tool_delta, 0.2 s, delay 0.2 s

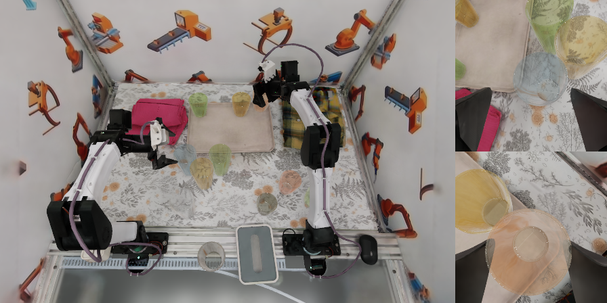R 151 835 733, -56 60 57, 73 1 69, 83. L -186 758 427, 87 43 23, 15 21 -97, 95. Camera 946, 0 88 48, 100 0 0

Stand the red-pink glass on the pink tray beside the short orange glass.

R496500502500500500458 L489504509495500497501
